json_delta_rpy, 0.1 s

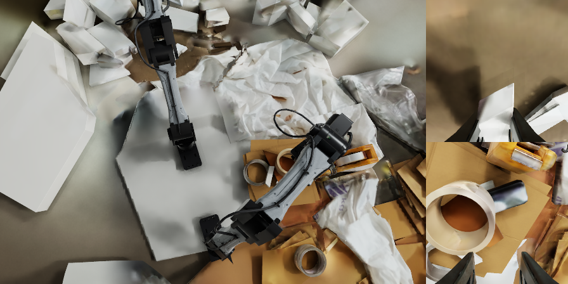R 332 -35 223, 10 -12 -99, 32 -93 15, 36. L 26 618 39, -5 -19 -98, 99 -15 -2, 22. Camera 20 -84 1113, 7 22 -97, 95 -30 0

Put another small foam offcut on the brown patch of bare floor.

{"left": {"position": {"x": -0.3, "y": -0.4, "z": -0.2}, "grip": 0.17}}
